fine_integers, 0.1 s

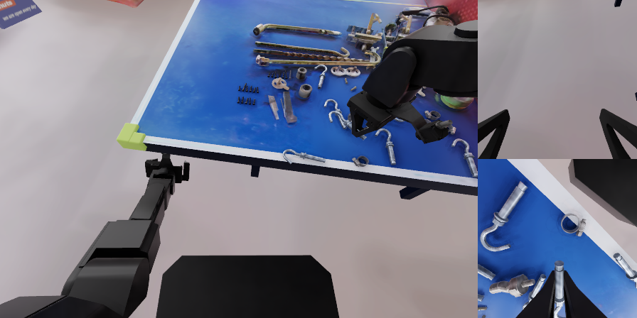R 492 -226 50, -2 -1 -100, -56 83 0, 9. L 606 282 -289, 83 11 -55, 1 -98 -18, 99. Base. Camera 219 25 407, 50 0 -87, 0 -100 0
49250,-22575,4985,9073,-29795,74,857,60593,28169,-28945,-26287,1087,-13986,9903,0,0,0

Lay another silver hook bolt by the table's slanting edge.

49260,-22608,4987,9027,-29809,95,0,60593,28169,-28944,-26298,1103,-13958,9898,0,0,-6
